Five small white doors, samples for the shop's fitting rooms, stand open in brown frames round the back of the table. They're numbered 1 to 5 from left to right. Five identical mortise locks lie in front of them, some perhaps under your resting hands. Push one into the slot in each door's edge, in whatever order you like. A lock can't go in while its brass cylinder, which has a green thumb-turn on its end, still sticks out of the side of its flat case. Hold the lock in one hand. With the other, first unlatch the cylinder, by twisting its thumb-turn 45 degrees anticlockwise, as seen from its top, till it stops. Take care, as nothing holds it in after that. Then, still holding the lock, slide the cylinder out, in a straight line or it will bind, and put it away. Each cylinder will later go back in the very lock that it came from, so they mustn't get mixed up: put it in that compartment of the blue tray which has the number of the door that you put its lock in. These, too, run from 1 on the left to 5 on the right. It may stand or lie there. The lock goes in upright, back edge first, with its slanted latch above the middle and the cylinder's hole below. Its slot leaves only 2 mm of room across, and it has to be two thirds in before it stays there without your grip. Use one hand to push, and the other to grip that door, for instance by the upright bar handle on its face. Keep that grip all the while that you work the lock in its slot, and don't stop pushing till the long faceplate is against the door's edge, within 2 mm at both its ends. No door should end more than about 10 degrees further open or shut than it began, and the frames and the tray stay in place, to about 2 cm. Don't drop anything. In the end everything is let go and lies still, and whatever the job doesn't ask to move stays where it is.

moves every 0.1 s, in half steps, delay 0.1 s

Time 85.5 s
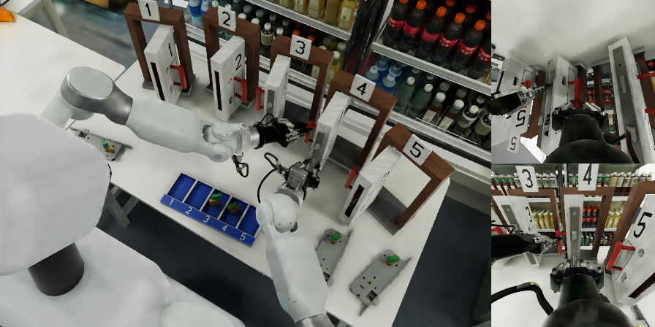C560 R545763407545545577587498451034e535732264 L545756432588528537462498592017e399687407

R497504499500498500513
R497504499
R499504498
R497504499
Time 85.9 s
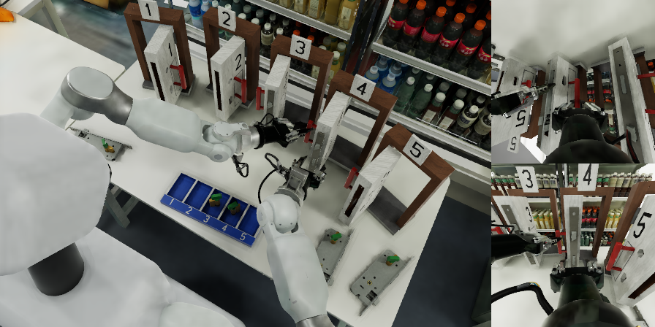C560 R546763407545545578587498451056e535732264 L545756432588528537462498592017e399687407

hold
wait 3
R511498523513502494500
R525496548526502485500
R526510554530502483500
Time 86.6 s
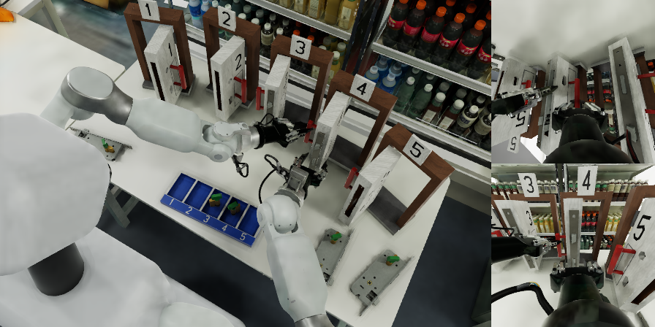C560 R547762411547537580587498450056e534733265 L545756432588528537462498592017e399687407

R526514545526502485500
R518514529515502490500
R518508524512502492500
R516500528512502492500
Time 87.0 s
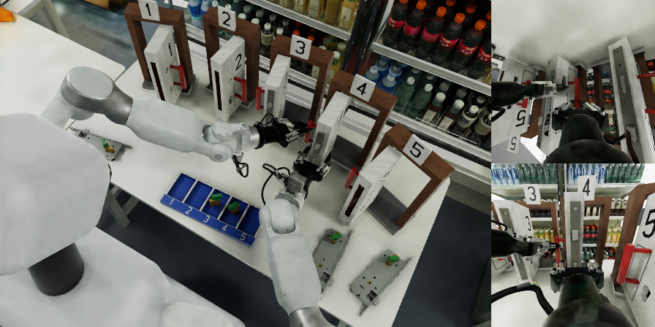C560 R552763419550518585586498449056e531737269 L545756432588528537462498592017e399687407

R514502524508502494500
R510500520
R509498518
R506496513
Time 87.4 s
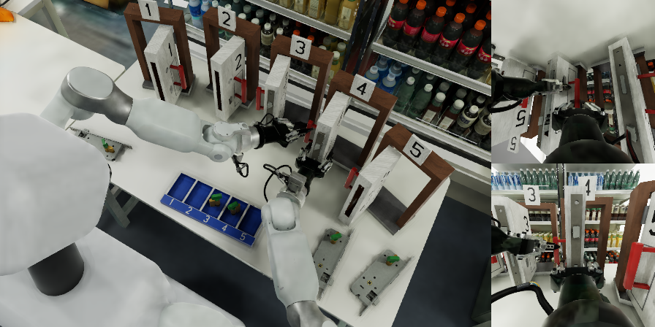C560 R554764423551512585586497448056e529739273 L545756432588528537462498592017e399687407

R506496513
R506498513
R506496513
R506498513
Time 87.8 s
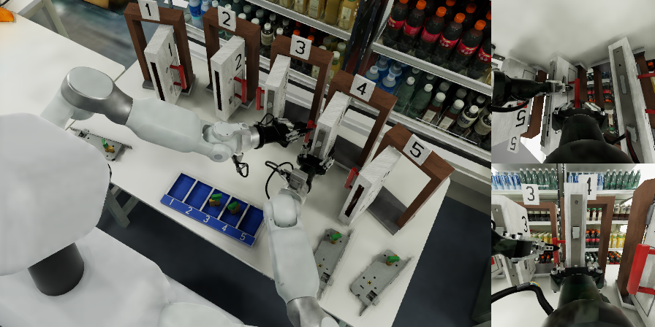C560 R555764425551512585586497449056e529739275 L545756432588528537462498592017e399687407

R506498513e493508508
R503498507e493508503
R503496505
R502496504
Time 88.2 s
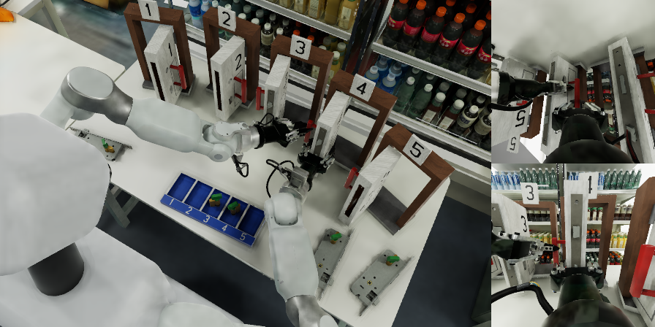C560 R556764426551512585586497449056e528740275 L545756432588528537461498592017e399687407

R504496503
R504496503
R504496503
R502496504
R502496504
R499496498
R497496493
R491496482499500503500
R489498472495500504500
R481496460492500506500 L499500498500500500514
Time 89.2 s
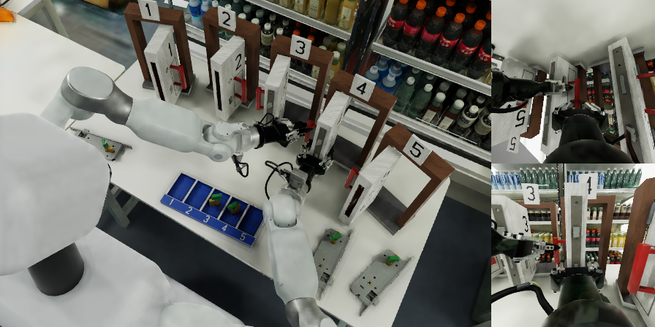C560 R554764424551514585586498449056e528740273 L545756432588528537461498592017e399687407

R472494451489500505500
R469492450491500504500
R471492458494500505500 L499500503501498502495e491514500
R476494465 L499500503501498502493e491516500
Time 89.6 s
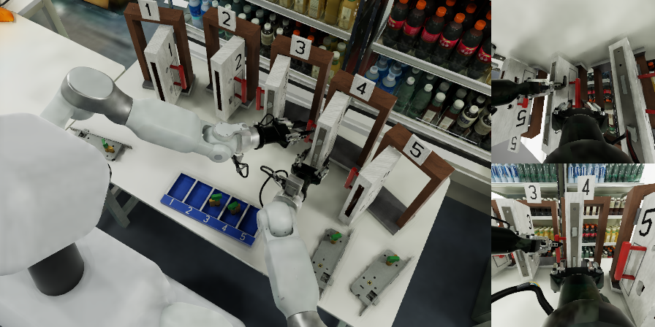C560 R549764415550522584586497449056e530738266 L545756432588529537462498592028e399687407

R486494476498500501500 L500500500497500499495
R490498480 L500500500500500500508
R491496482498500501500 L499500503500500500509
R491496482 L500502500500500500507
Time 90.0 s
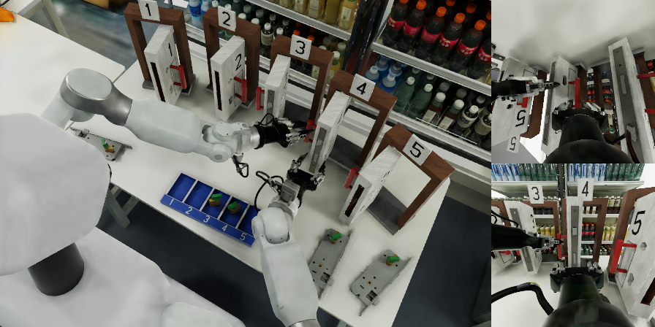C560 R546764410550524583586497449056e531737262 L545756432588529538461499592027e398688407

R493494486499502503500e493504486
R494496487e492506488
R492496488
R493496486498500501500
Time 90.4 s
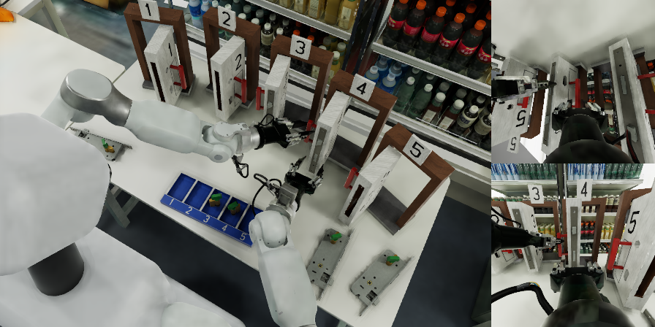C560 R544764407550525583586498449056e530737259 L545757431588529537461499592031e398689407

R497496490 Le493512499
R501494497 Le493512499
R502496499
hold
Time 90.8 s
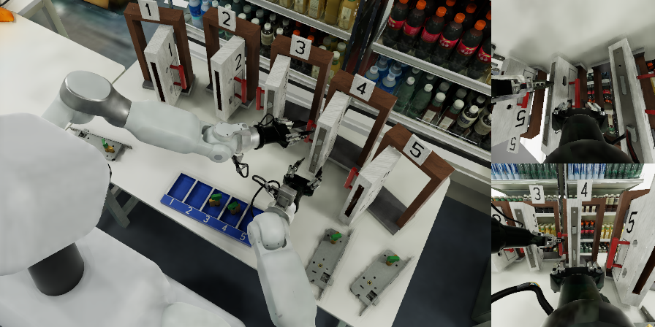C560 R543764405550526583586498449056e530737258 L545757432588529538461499592031e397690407

hold
hold
R493494481498488487533 L480492492
R484490463496476478533 L461486483
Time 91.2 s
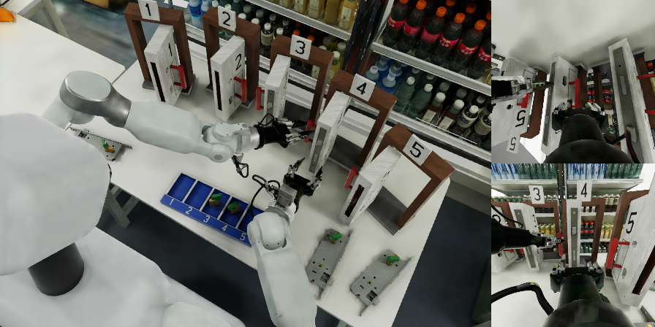C560 R543763405549525584587496450060e531735257 L544757432588529538461499592031e396690407

R482498453492474475524 L445478473
R480496454492476475507 L441474466496500497500
R484498468494484483500 L457482472
R487498464494482483500 L474490477485498492500
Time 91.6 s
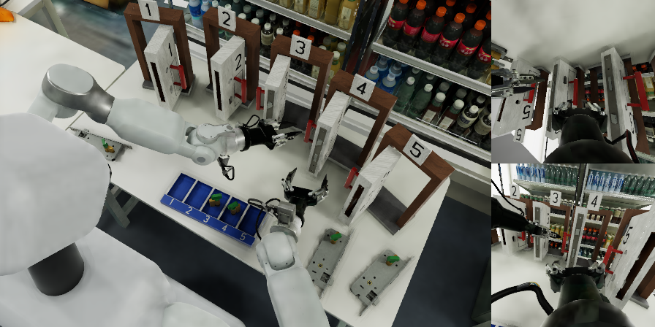C560 R542761397539521589591479465089e537724246 L534753428588528538460500592031e387688409

R486494451492476475500 L481490483473492484500
R495498438490476469500 L478494486466490481500
R490498438489476472500 L480496481466492481500
R494498436489478472500 L478498482466490481500
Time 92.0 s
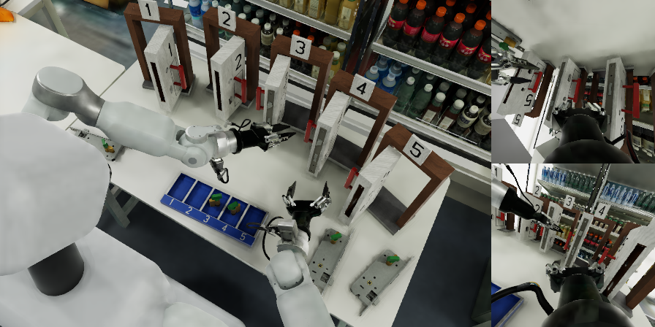C560 R540759387529520594590460481089e541710238 L530751425589526538456521587031e380691409

R497496435488478470500 L480496481466490481500e462548490
R502498435485478469500 L481498478466492481500e461552488
R506496435483480470500 L481498483466492481500
R511494435483480470500 L480500481466492481500
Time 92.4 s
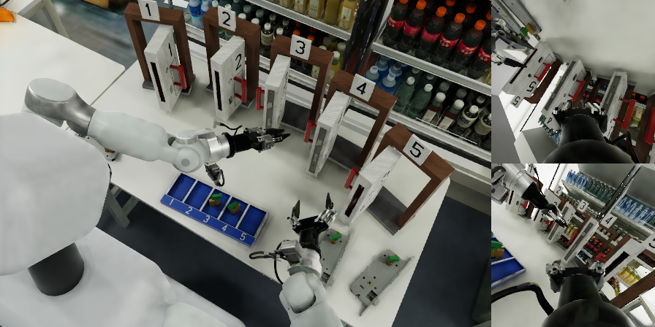C560 R541757374519523595580440498089e543691230 L526750421589523539455547576031e373700407

R512494437483480473500 L480500481466492481500
R518496440482480471500 L480502481466492481500e462556476
R520496444482480471500 L481500483466492481500e462560472
R524496444480480472500 L481502483466492481500
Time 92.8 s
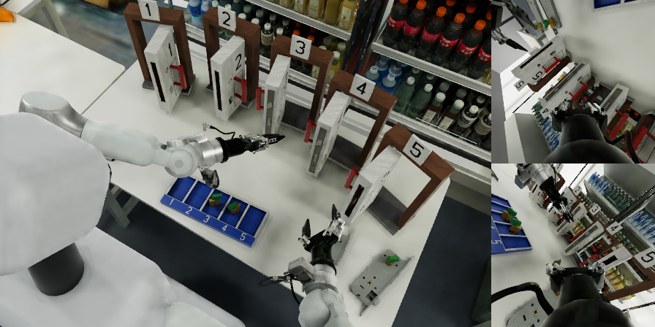C560 R545755362511531594564425517089e542672226 L522750418590521539458569559031e366708404

R527496445478480473500 L481500483466492481500
R531496449479480475500 L480500481466494481500
R534496455481480474500 L480500481466494481500e466556461
R537494458480482472500e484432512 L479502484466492481500e466562457
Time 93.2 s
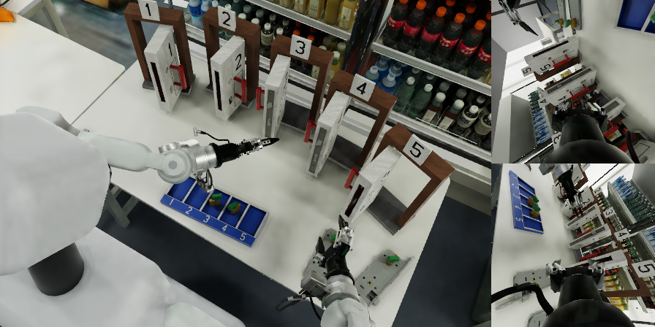C560 R550754352504543590545419537089e538656226 L519750414590518539466586538031e360716399

R538496459479482475500e485436514 L479504484464492480500
R535498461477478476500 L480504485464494482500
R537500462477478476500 L480502485466494481500
R540498468477480476500 L481502483466494481500e473548453
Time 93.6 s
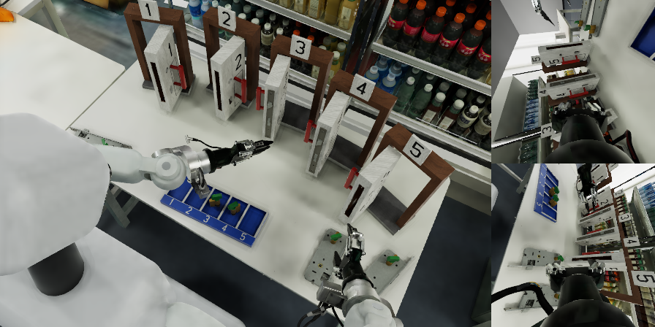C560 R556753344501556583523419555089e535644227 L515750411591516539477597513031e355726391

R540500468477480476500 L481506483465494483500e473550449
R537502471477478476500 L481504483464494482500
R537504471476478478500 L482500482465494479500
R536504474476478478500 L482504482466494481500
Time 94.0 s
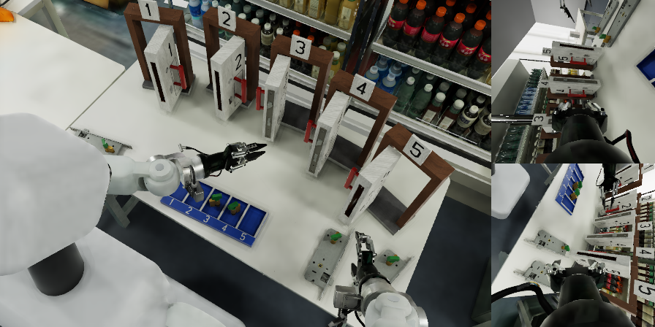C560 R563753338499569572499428569089e533639229 L511750408591514540490599488031e350734383

R536506474476478478500 L482504482466494481500
R533508475474478479500 L482502482466494481500
R533510475474478479500 L482504482464496482500e481532447
R532512478475478481500 L482502482464496482500e481532447
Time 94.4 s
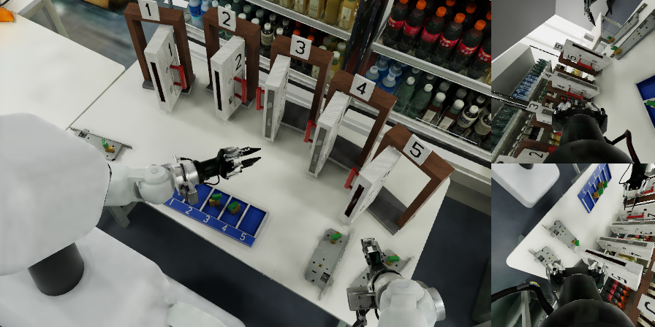C560 R569755333500581558477443579089e533636232 L508751405591512540503593464031e346739375

R530514479475478481500 L480502485464494482500
R528516480475478481500 L481502485466494481500
R524518482473478482500 L481502485466494481500
R522522485472478483500e514488549 L481506483464494482500
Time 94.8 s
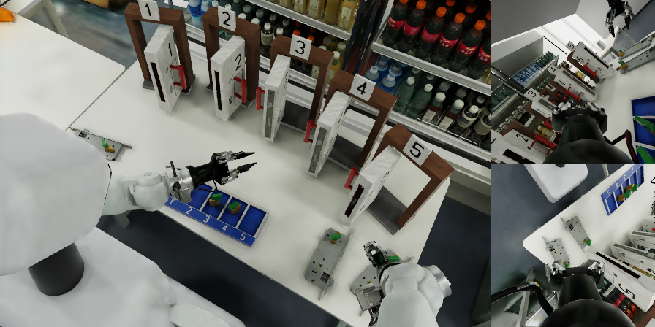C560 R574758328504590543457463582089e535635237 L504752402591511540516580442031e342744366

R521522488473478484500e514486557 L481504485467496483500
R511516490482486491500 L489500490481498489500
R509516491485490492500 L488500494484496490500
R511516490481488489500 L489498492479496488500
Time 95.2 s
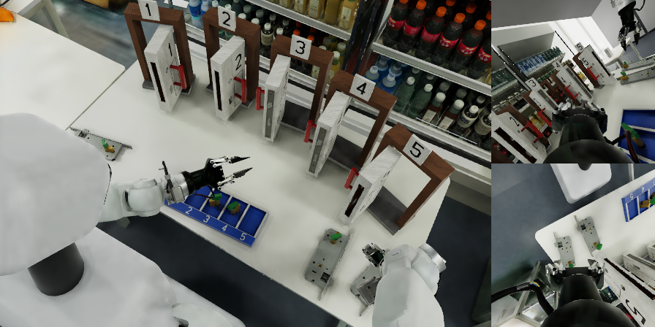C560 R577762327508595529444480580089e538633246 L501752400591510540525565428031e340746359

R509516496482486491500 L489502490479498488500
R505510497488492494500e502484541 L494496496488498493500
R505510496488494494500e500480547 L494498496488498494500
R505512497486490494500 L493498495485498492500
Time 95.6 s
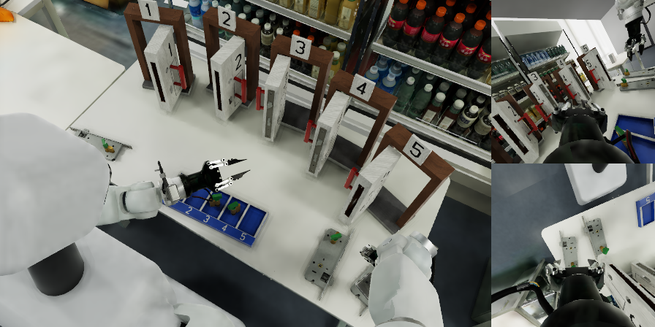C560 R578765326511597520437492578089e539632253 L499753399591509541530554421031e338748355

R505516497485490492500 L490500494484498490500
R507514497485490492500 L490500494483496488500
R505508497491494495500e499492536 L494498496490498494500
R504504498e497492521
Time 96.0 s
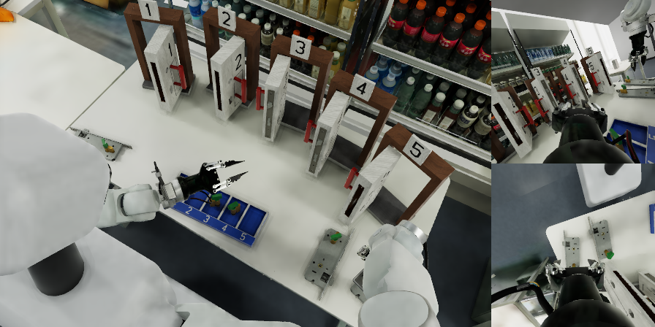C560 R579767326515598512432502573089e540630261 L497753398591508541534543416031e337748352

R503502496 L498496501
R502502495
R503500496
hold
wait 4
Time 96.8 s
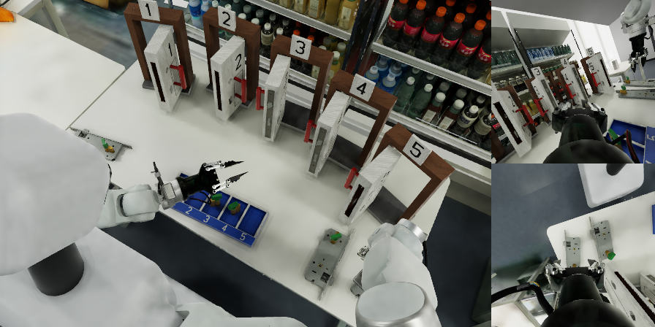C560 R579768326515598511432503573089e540630264 L497753398591508541534542416031e337748352

hold
R506528504
R515558508500498500500
R509548505
R509546505
R512550512
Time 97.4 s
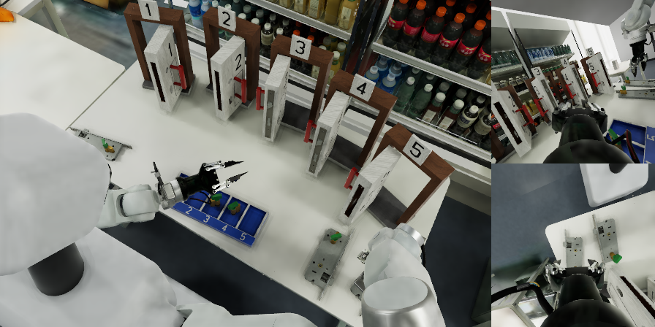C560 R581776327515598511431503573089e543635267 L497753398591508541534542416032e337748352

R508550503
R506540504
R505534506
R504530505
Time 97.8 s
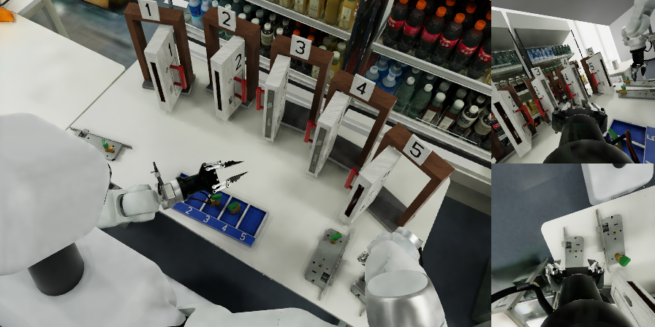C560 R583784328515598511431503573089e546640271 L497753398591508541534542416032e337748352

R504520503
R504516503
R502516504
R502516504
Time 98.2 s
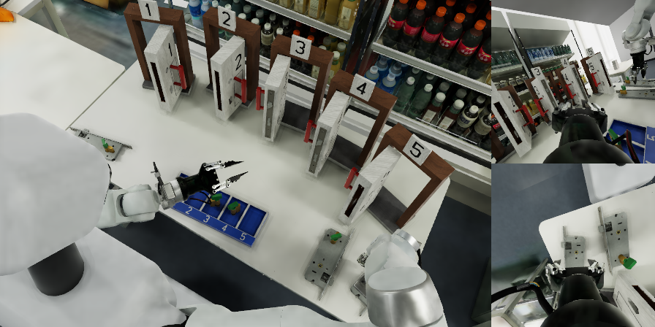C560 R584788328515598511431503573089e547643273 L497753398591508541534542416032e337748352

R502516504
R504516505
R504516503
R502508504500498500460
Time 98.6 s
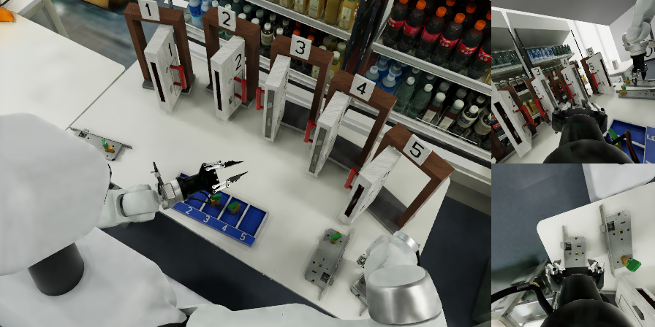C560 R584791328515598511431503573089e548645275 L497753398591508541534543416032e337748352

R499504503500498500460
R500500504500498500460
R501500502500500500460
R501500502500500500460
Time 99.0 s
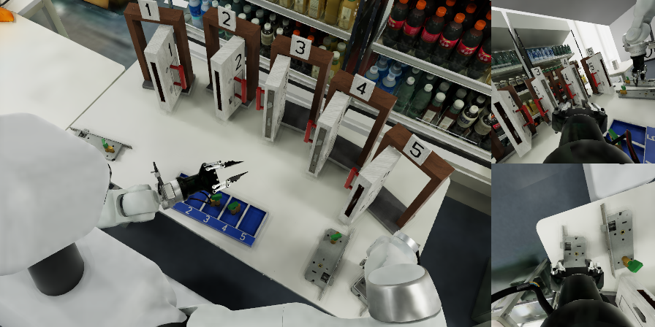C560 R584792328515598511431503572068e548646275 L497753398591508541534543416032e337748352

R501500502500500500460
hold
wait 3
R500472500 L483498493491502495500
R500442500 L466498485481504489500
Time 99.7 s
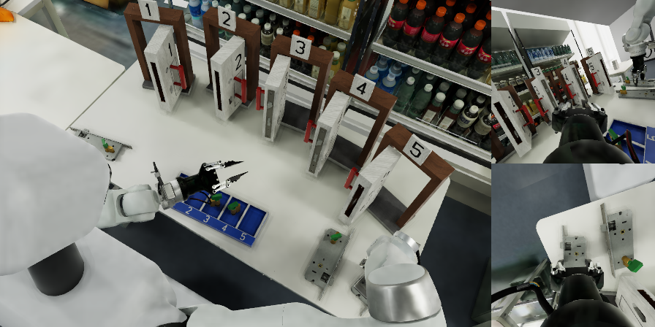C560 R584791328515598510431503572068e548645275 L496753398591508540534541415032e336748351

R497424499497506493490 L463502482482504491500
R492422493493510486490 L468504484486504494500
R480424490490510483490 L473500484485504492500
R488450497493506490490 L483502493491502495500
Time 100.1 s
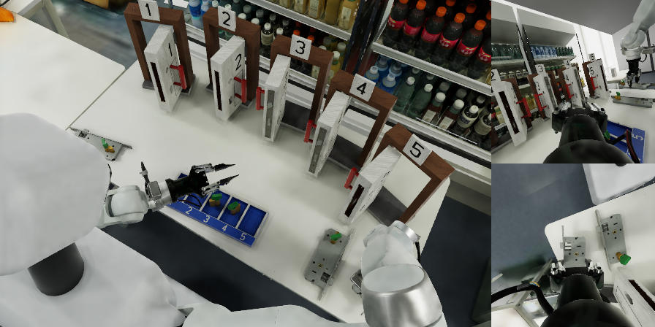C560 R582778326521598504435510576068e544636272 L489752395593506537534529410032e329745349

R483454497495506494490 L482502491492502497500
R476444487491510491490 L474498488488502494500
R470430492490512489490 L469500486488504493500
R481452498497506493490 L480502490491502495500
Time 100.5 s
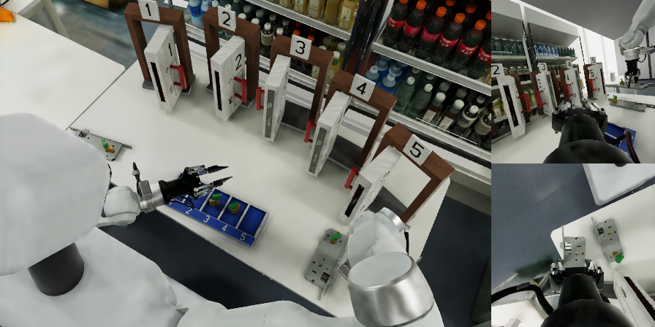C560 R577769324526597496442519579068e539628273 L485752393593505535534520408032e325742347

R479454503497506493490 L480502492491502495500
R471442500493512495490 L476498487488502493500
R463430507493512495490 L470502488486502494500
R480452510497506495490 L480502490491502495500
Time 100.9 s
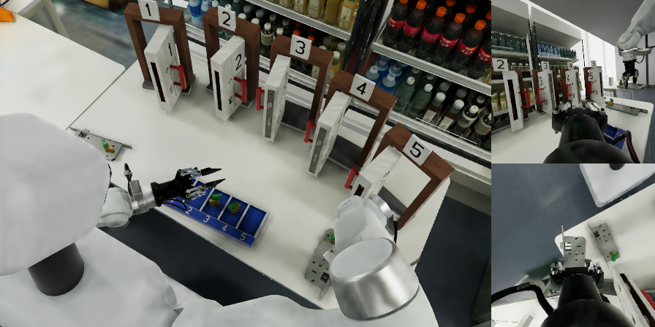C560 R571759323528595489449524582068e533621275 L480751392594503534533512406032e320739345

R478456515496508495490 L480502490491502495500
R470448517494514496490 L474500488488502494500
R466436532496512495490e466468516 L469502486486502494500
R482456522498506496490 L482502491491502495500
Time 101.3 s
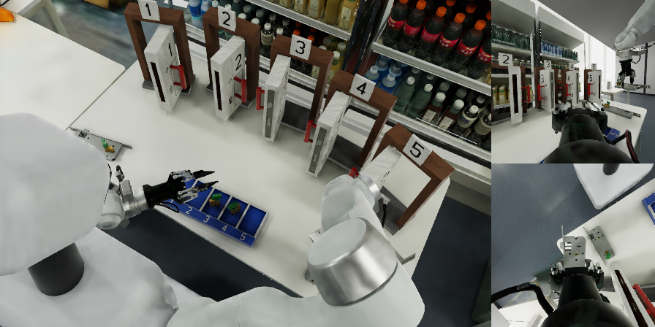C560 R564750325528594483456529585068e527615279 L475751390595501533533503406032e316735344

R483458528501508497490 L482504491491500495500
R473452531499516498490 L477502489488500494500
R469442546501518497490 L471506485486502494500
R487458533501512497490 L482502491491502495500
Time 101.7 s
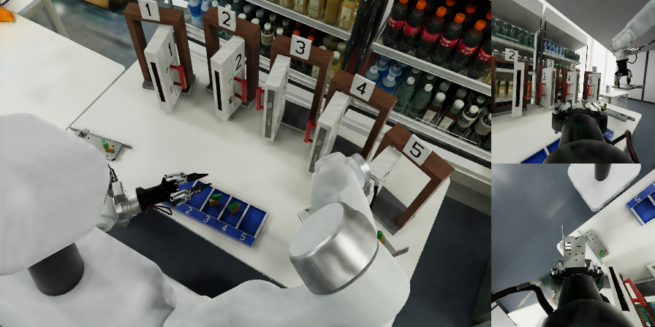C560 R557742330526594478464530588068e523611282 L470751388595499532532494405032e312732342

R489464537505516496490 L480506490489500496500e486488485
R476460543507528497490 L472504487483500493500e481482483
R479464544507520497490 L473506486486500494500
R483466544505522496490 L474506488487500495500
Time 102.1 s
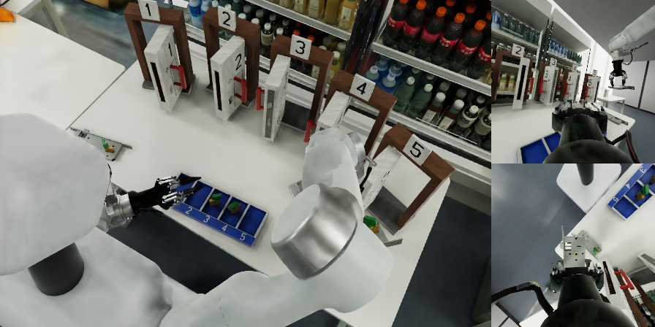C560 R552735338523595478478527594068e518609287 L465752386595498532532484406032e309728340

R477466549505530497490 L471506485483500493500
R482470551507522497490 L476506487486502494500
R484474550507522497490 L483512488486502494500
R474474552508526498490 L485516492484500494500
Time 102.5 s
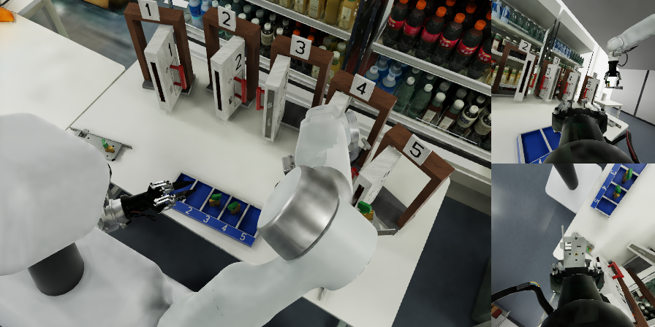C560 R547730347519595477495524597068e515608292 L460752384595496532530473408032e306725339

R480476552508520498490 L487518491487498495500
R481476553506522499490 L492518488487500495500e500506478
R477478558507528501490 L495520489481500493500
R479480559509522500490 L496516495484498494500
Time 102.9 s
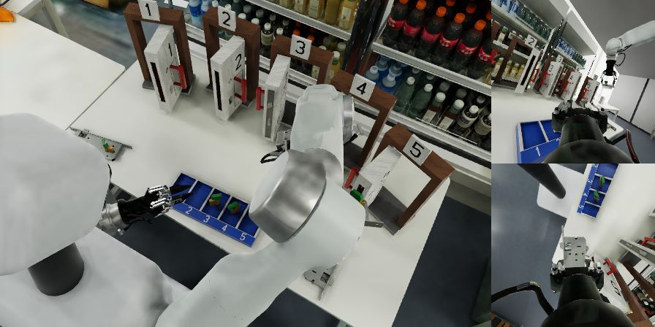C560 R541726357515597478513520597068e513608298 L458755383594496533529463412032e305725337

R479484557509522500490 L505514497486498494500
R473486560509526500490 L514514498483498493500
R474486561509522500490 L518512500486500494500
R474490561509522500490e509518522 L518510500487500495500
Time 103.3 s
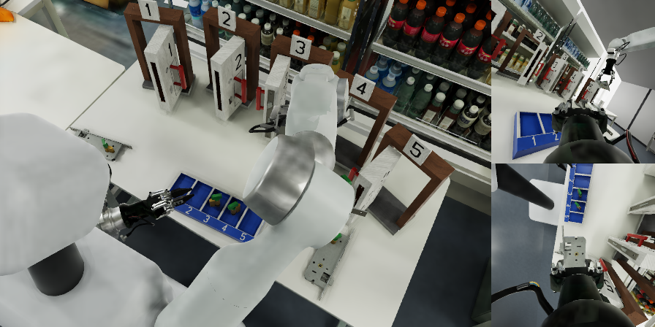C560 R535724368510598482529514595068e511610304 L459758383594495535528452417032e307728334

R471494565510524502490e513522523 L519510502486498494500e519526480
R467496569512522503490 L521508501483498493500e520528477
R468498567512522503490 L520508504484498494500
R465504566512520503490 L518504505486498494500
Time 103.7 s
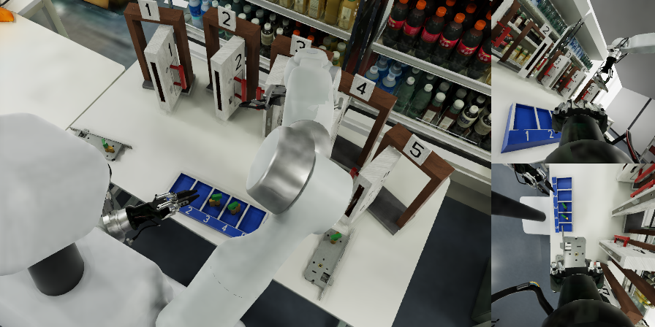C560 R529724380506599487544509589068e512614310 L462760383593495536527442423032e310732331

R465508566512518501490 L519504502486498494500
R479502544507512501490 L515504499491500495500
R475508541508510503490e507516514 L515502499491500495500
R470516548512514501490e510518515 L517502503487498495500
